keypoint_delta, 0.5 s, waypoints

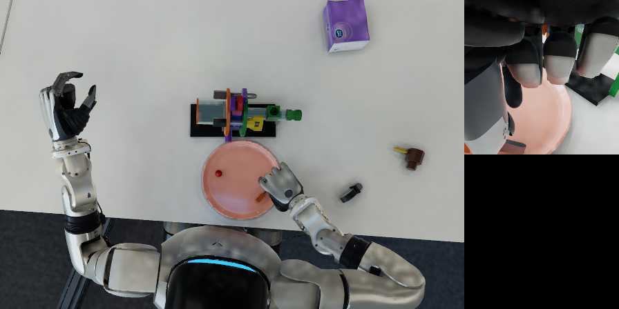R 93 849 26, 4 100 1, 64 -1 -77, 17, tips -10 -83 123, -12 -112 122, -1 -82 78, 13 -84 74, 29 -88 66. L -264 634 211, 70 -3 71, -60 -56 57, 23, tips 21 72 133, 19 108 131, 20 80 83, 32 82 74, 44 86 63. Camera 899, 0 99 12, 100 0 0

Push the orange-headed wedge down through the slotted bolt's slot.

R473508471503499511513499508t500499500i500501500r500500500 L500500500498497502503502497t500501500i500500500m500500500
